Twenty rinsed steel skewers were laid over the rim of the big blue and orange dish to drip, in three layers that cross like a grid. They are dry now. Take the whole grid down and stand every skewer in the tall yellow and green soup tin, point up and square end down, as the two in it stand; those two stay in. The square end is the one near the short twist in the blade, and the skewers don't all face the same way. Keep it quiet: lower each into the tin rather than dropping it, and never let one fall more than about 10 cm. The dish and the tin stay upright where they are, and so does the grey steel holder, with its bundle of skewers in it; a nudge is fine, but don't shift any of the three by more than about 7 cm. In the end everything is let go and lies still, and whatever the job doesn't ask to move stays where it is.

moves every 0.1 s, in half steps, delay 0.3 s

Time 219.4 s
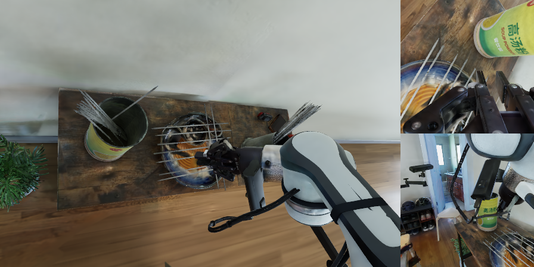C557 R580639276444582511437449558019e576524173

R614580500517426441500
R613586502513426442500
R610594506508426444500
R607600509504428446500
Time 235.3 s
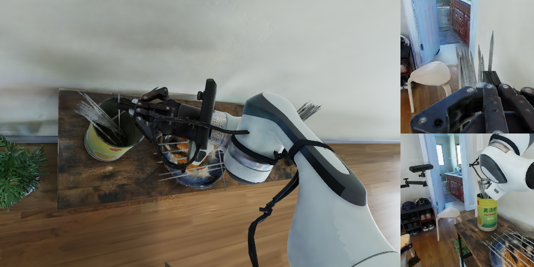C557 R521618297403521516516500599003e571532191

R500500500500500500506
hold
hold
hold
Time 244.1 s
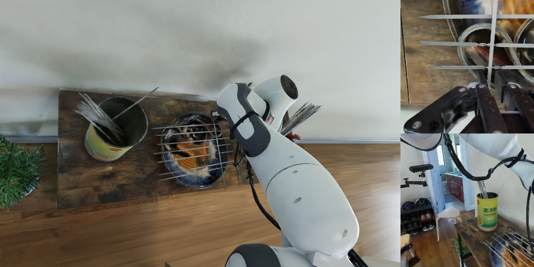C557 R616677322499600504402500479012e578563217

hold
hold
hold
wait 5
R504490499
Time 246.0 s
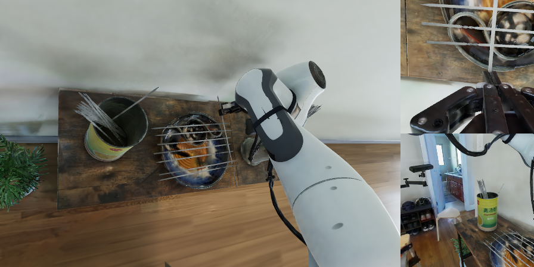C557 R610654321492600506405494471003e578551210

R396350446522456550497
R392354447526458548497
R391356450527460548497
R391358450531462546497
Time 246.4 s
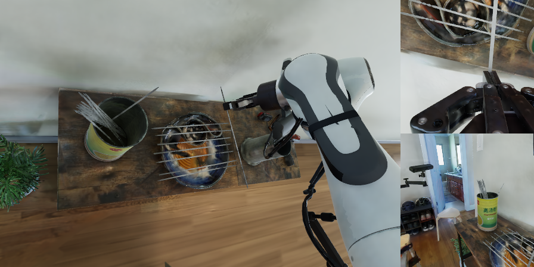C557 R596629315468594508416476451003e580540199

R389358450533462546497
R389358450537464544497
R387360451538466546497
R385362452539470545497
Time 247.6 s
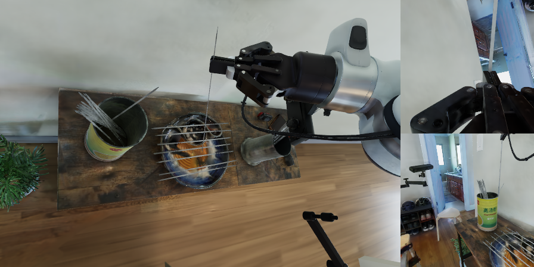C557 R543565300412544515474480406003e575524174

R383476486524498519497
R418502497517502511497
R448514503511504507497
R479510505506506504497
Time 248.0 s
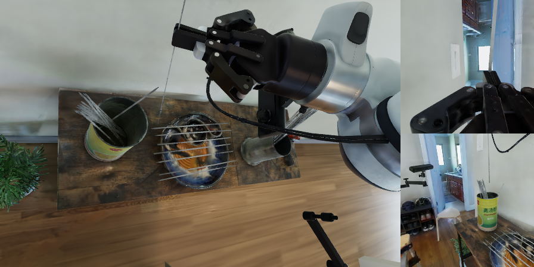C557 R522552295404525514484495401003e571522168

R496504506506506504497
R502498506506506504497
R502494506505506502497
R504494505505504502497
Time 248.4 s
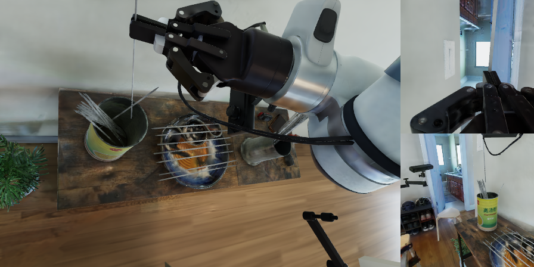C557 R512554294403522514485498401003e569521167

R504494505503504503497
R501496504
hold
hold
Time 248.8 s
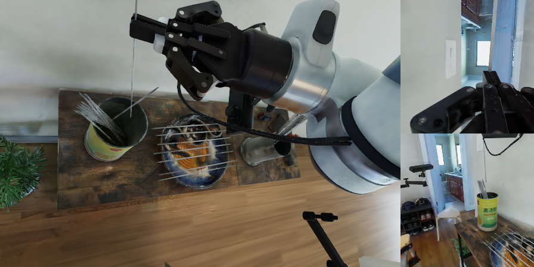C557 R512554295403522515485498401003e569521167

hold
hold
hold
R502512499
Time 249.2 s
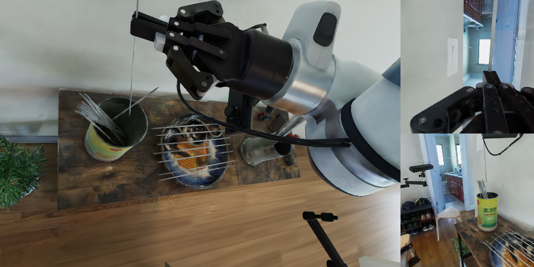C557 R513554295403520516483499401003e569521167

R504524499
R506560498
R510590499
R513624500
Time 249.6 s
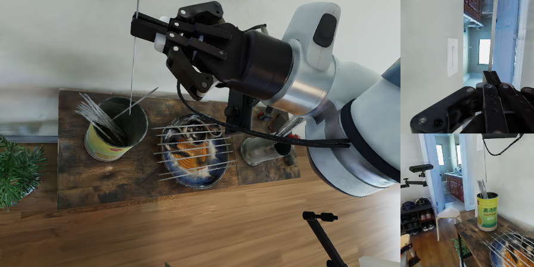C557 R513554295403520516483499401003e569521167

R516648503
R517662505
R517666507
R515664507
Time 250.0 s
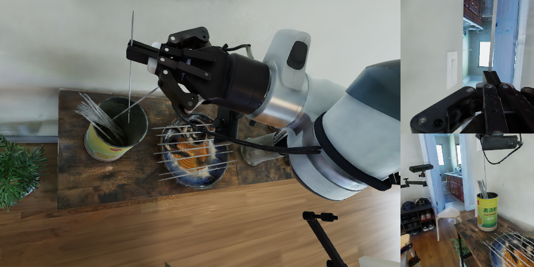C557 R514567294404521517483500401003e569522168

R515658507
R515644507
R514630510
R512606511
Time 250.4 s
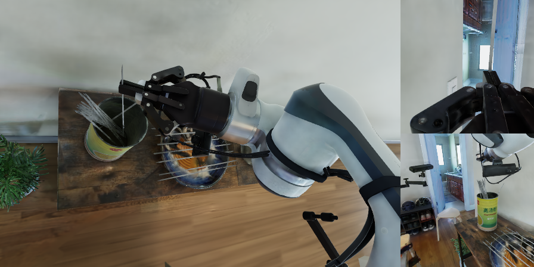C557 R517592293404521517483499402003e571524175

R510588511
R507562513
R504544511
R502524512
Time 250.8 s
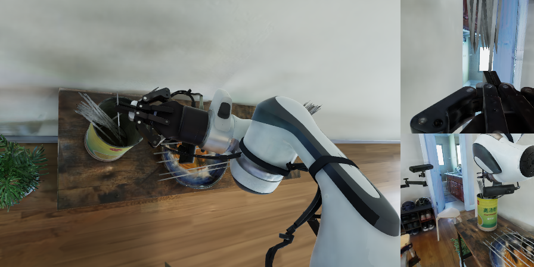C557 R519611292404521517483499402003e574528184

R500512513
R500506513
R500504513
R500504513
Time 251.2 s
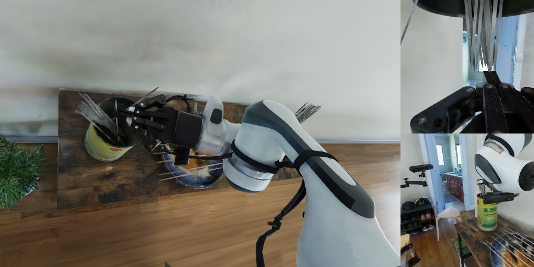C557 R519618292404521517483499402003e575530187

R500504511
R496502508
R497502503
R496500499
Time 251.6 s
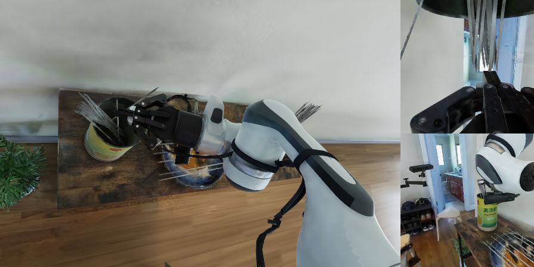C557 R520618293404521517482499402003e575531188

R499498496
R501496496
R502496495
R502496495
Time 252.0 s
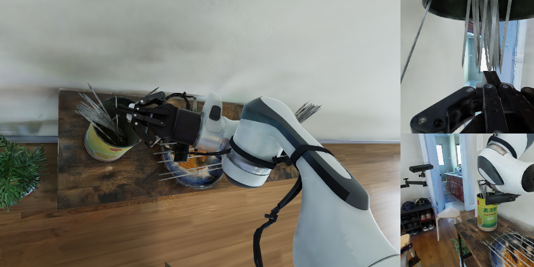C557 R519619294404521517483499401003e575532189

R501498496
R501498496
R501498496
hold
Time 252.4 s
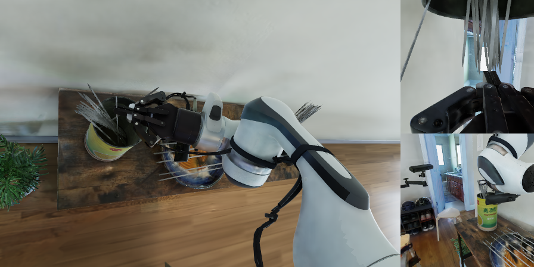C557 R520618294403520516483499401003e575532190

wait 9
R501502496
R501502496
hold
hold
hold
hold
hold
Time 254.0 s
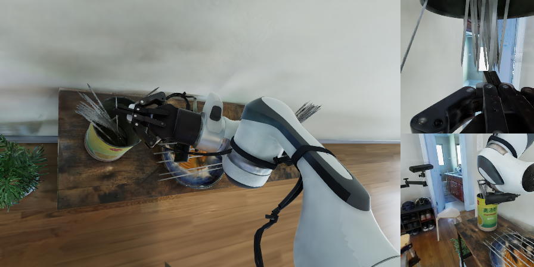C557 R520618294403520516484499401003e575531189

hold
R499500503500502500516
R498500501500502500516
R498500501500502500515
R499500503500502500505
hold
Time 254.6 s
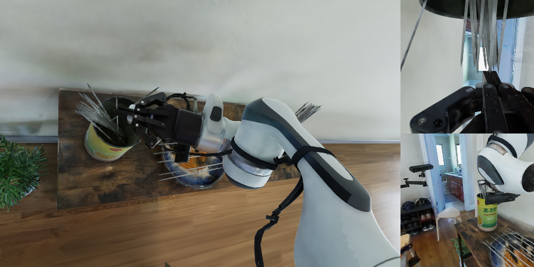C557 R520618293403520516483499401009e575531189

R499500504
R499500504
R499500504
R499502504
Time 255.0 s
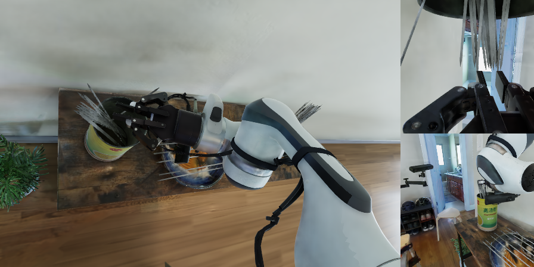C557 R520618293403520516483499401019e575531189

hold
hold
hold
hold
R512496504
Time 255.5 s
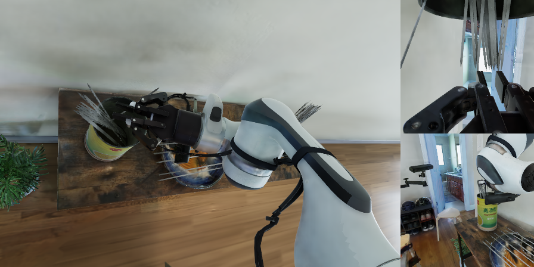C557 R520618293404521516483499401019e575531189

R525494506
R565498503502500493500
R597500499504500486500
R623518488509498465500
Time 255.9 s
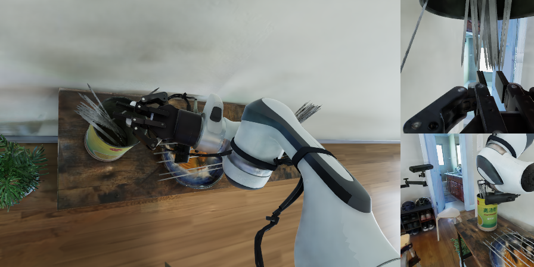C557 R520618294404521517483499402019e575531189

R636530477513496447500
R630546467515494433500
R621556459517492428500
R611568448516488426500
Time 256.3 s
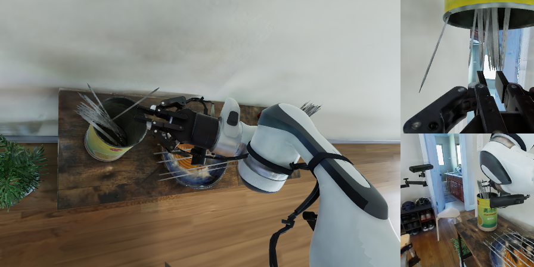C557 R534620294406529520480502402019e577530186

R608578440516486424500
R603586438513484423500
R601590437511484424500
R596592436509480425500
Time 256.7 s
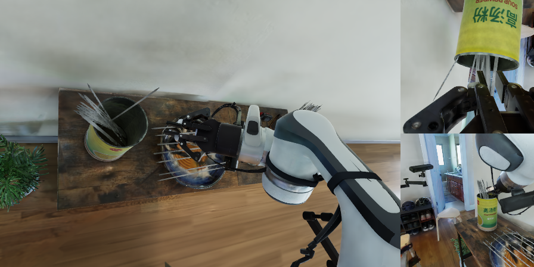C557 R553628290422558522483515403019e576526179

R592594438507480425500
R589598439503478425500
R586600442501476425500
R579604447498478429500
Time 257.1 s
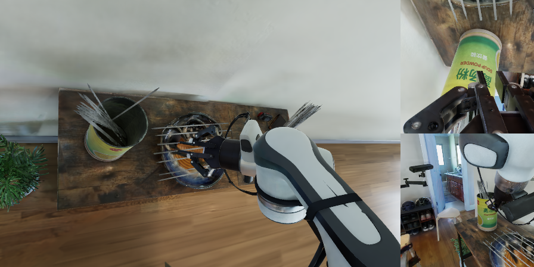C557 R569642283448582523495523403019e574524174

R570606452495480432500
R553606464495486451500
R541606477495490468500
R526588491496494482500
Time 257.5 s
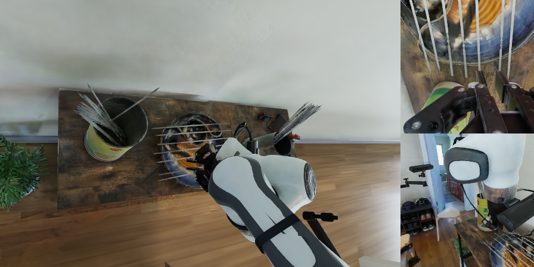C557 R583657274480596520513523404019e572523173

R522568501497496491500
R512548511498496494500
R507534514499496496500
R505526515499494496500
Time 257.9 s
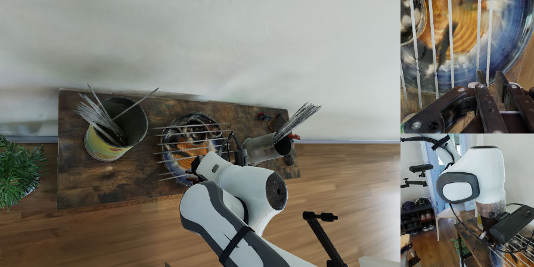C557 R588670268496598518520519404019e573526178

R503520516499494496500
R502518516499494498500
R502514516497494499500
R502514516497494499500
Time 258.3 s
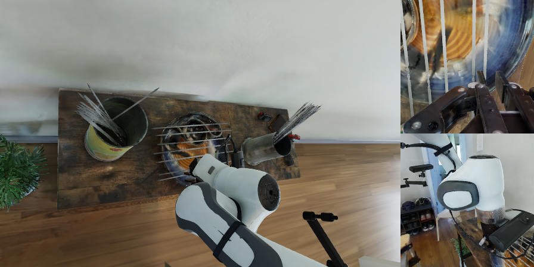C557 R589674268497598518520518404019e573527182

R502512516497494499500
R502512516497494499500
R501512515497494499500
R500510511497494499500
R499508504
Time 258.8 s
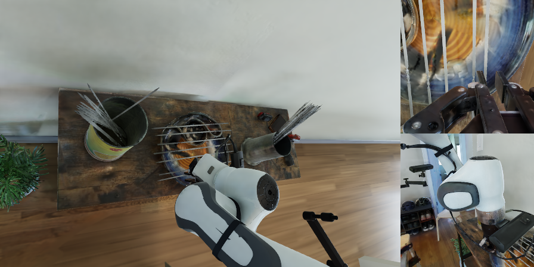C557 R589675268497598518520519404019e573527182

hold
hold
R502496495
R501494496
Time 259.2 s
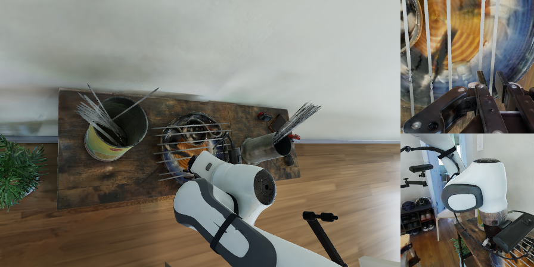C557 R589676270497598518522518404019e574529185

R501494496
R499494496
R499494496
R499494498
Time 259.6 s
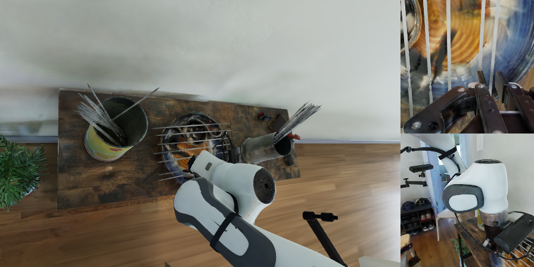C557 R589677270497598517523517404019e574529186

R499494498
R499494498
R499496496
R499498496
R499500496
R499502496
R499502496
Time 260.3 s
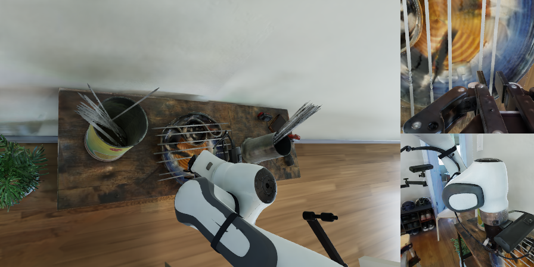C557 R589676271497598517523517404019e574529185

R499502496
hold
hold
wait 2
R498504501
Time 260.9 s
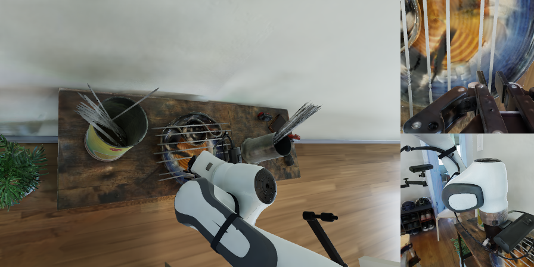C557 R589676270497599517523517404019e574529185

R498510501
R498514501
R498518501
R499518503
R499520504
R500518506
R501516508
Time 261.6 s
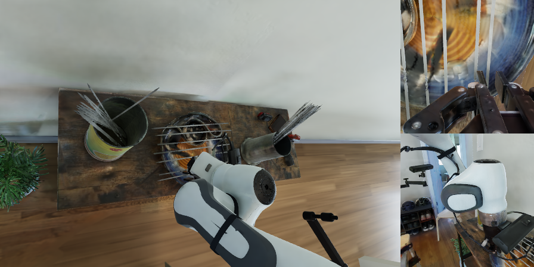C557 R589677269497599516523516404019e574529185

R500516511
R500516511
R501514508
R503512508
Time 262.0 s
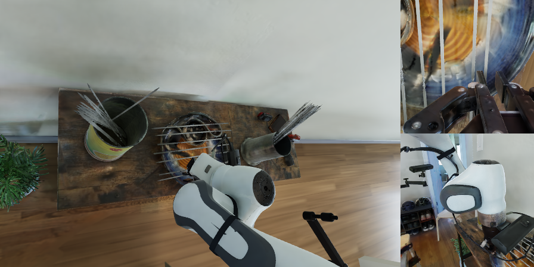C557 R589677268497599516523516404019e574529185

R503506508
R503500508
R503496508
R502496506
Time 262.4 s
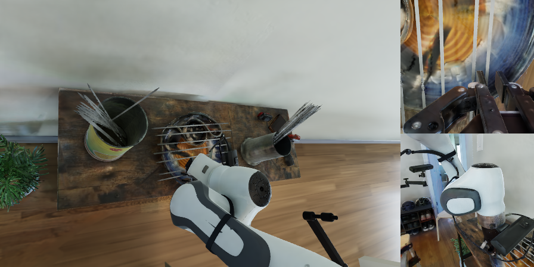C557 R589679269498599517523517404019e574530187

hold
hold
hold
R497500497
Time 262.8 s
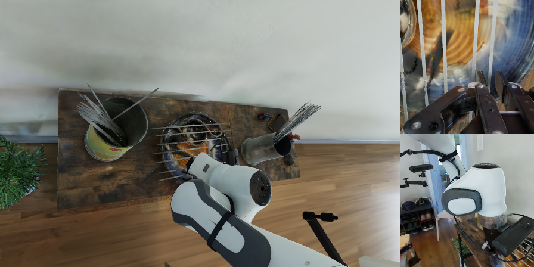C557 R589679270498598518523518404019e574530187

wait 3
R499500498500500500482
R499500498500500500482
R499500498500500500484
R499500498500500500494
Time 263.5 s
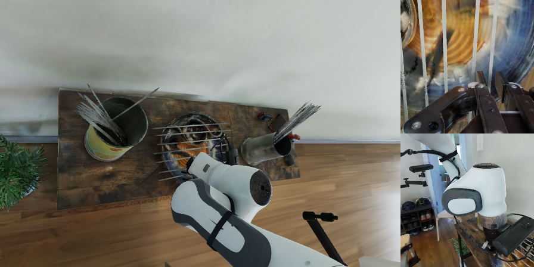C557 R589679270497598518523518404018e574530187

hold
hold
hold
hold
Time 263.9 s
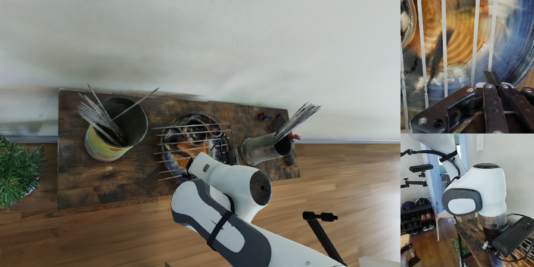C557 R589679270497598517523518404003e574530187

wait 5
R499488498
R500476500
R494444502
R489410506501500502497
R478366516501504515497
R469332521502508525497
R459310527503512539497
R452302532505512549497
R444304535504512554497
